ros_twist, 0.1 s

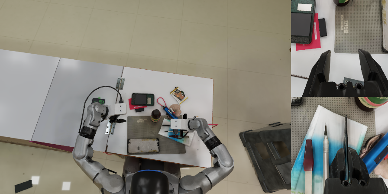R 292 -124 23, 13 59 -80, 99 -1 15, 7. L 320 128 91, 5 -66 -75, -100 -10 1, 43. Camera 74 36 1017, 35 -1 -94, 2 -100 2

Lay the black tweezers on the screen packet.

right_twist: {linear: {x: 0.001, y: 0.001, z: 0.004}, angular: {x: 0.03, y: 0.02, z: -0.02}}
right_gripper: {position: 0.019}
left_twist: {linear: {x: 0.000, y: 0.000, z: 0.000}, angular: {x: 0.00, y: 0.00, z: 0.00}}
left_gripper: {position: 0.044}
